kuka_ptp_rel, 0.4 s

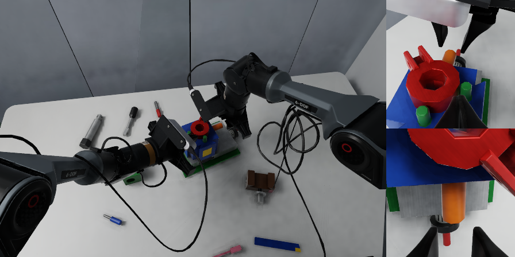R joints 29 126 -98 -7 59 -74, 421 -105 103, 18 -1 -98, 95 28 17, 26. L joints -26 112 -48 47 -42 -23, 357 2 134, 44 -78 -44, -87 -49 0, 0. Camera 10 48 710, 55 -8 -83, -14 -99 0

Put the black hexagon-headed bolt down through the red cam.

R: PTP_REL {A1 -2.23, A2 -4.67, A3 2.17, A4 6.48, A5 1.55, A6 -0.58}
R: GRIP(25.9)
L: PTP_REL {A1 2.07, A2 -2.85, A3 -1.01, A4 -3.90, A5 6.25, A6 2.28}
L: GRIP(51.7)
